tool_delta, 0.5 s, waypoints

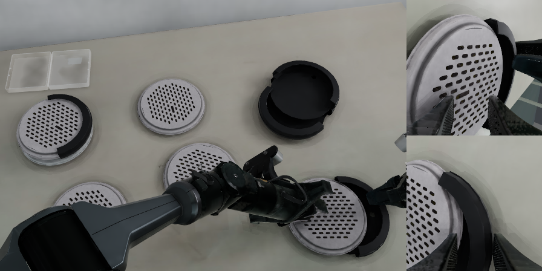R 332 676 269, -57 82 9, 78 49 40, 33. L 197 662 235, 77 63 7, 63 -77 6, 32. Camera 709, 0 86 51, 100 0 0

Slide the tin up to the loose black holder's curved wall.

R498508506500500500496 L499494488502500500501
